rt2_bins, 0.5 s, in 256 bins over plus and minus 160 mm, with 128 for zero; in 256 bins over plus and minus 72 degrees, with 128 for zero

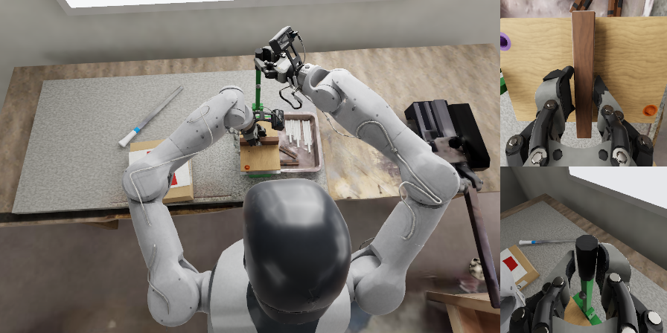R 631 1 366, 64 75 -18, 75 -66 -8, 25. L 484 7 108, -1 -35 -94, -100 2 1, 22. Camera 57 57 1015, 34 -1 -94, -6 -100 -1

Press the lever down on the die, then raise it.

0 128 128 128 128 128 128 203 127 132 134 128 128 128 158
